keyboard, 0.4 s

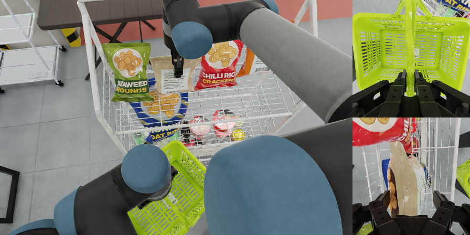R 4 595 467, 0 100 1, 9 1 -100, 71. L -45 646 80, 0 100 0, 71 0 70, 11. Camera 1651, 0 91 42, 100 -1 0

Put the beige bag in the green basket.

R> f9 x1 L> x11
